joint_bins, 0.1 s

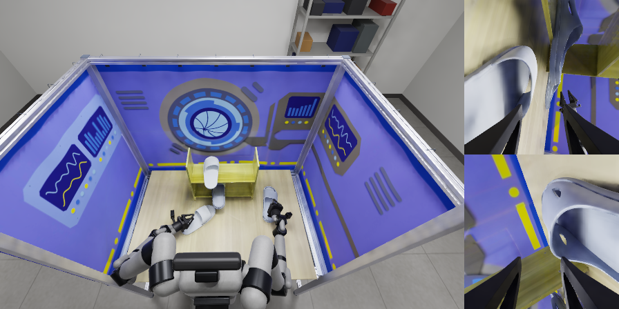R joints 22 25 13 -101 128 7 10, 476 -356 99, 93 -5 -37, -34 32 -89, 39. L joints 7 55 -25 -90 106 28 -33, 397 172 78, 62 -75 -23, 14 -19 97, 41. Camera -128 -58 1310, 65 -2 -76, -3 -100 1

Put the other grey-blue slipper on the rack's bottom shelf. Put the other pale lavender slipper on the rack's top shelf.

128 128 128 128 128 128 128 110 128 128 128 127 128 128 128 116
